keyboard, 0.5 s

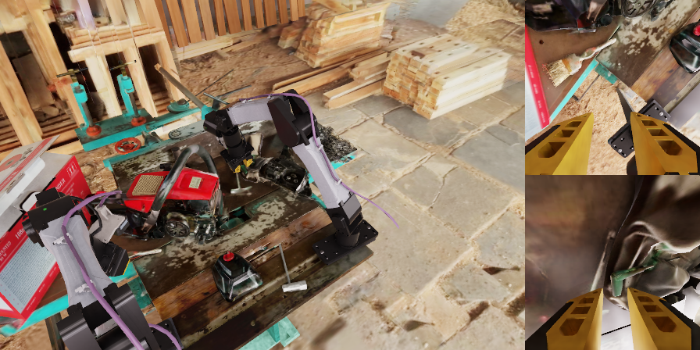R -75 798 959, 15 97 21, 83 -24 51, 26. L -345 675 466, 9 94 32, 97 0 -25, 42. Camera 837, 0 66 75, 100 0 0

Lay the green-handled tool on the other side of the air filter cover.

R> d4 f11 s2 k1 l1 x1
